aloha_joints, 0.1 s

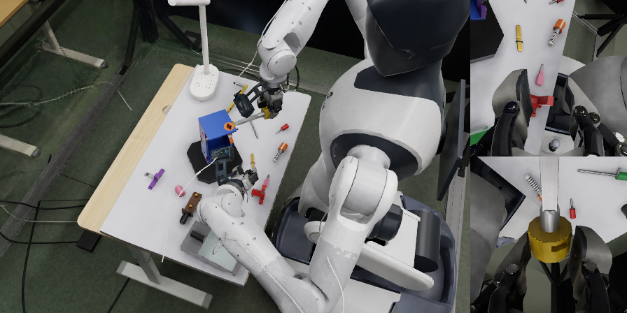R joints 41 -68 -31 -115 44 30 67, 297 -64 231, 1 0 -100, 70 -71 1, 40. L joints 86 -39 -67 -111 -1 -37 -61, 298 117 146, -5 -87 -50, -81 -25 53, 35. Camera 110 743 1244, 19 -51 -84, -94 -35 0
[1.494, -0.676, -1.176, -1.942, -0.011, -0.645, -1.068, 0.28, 0.709, -1.180, -0.540, -2.007, 0.764, 0.522, 1.164, 0.32]

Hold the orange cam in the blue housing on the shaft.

[1.492, -0.655, -1.176, -2.015, 0.104, -0.672, -1.090, 0.28, 0.709, -1.180, -0.540, -2.007, 0.764, 0.522, 1.164, 0.00]
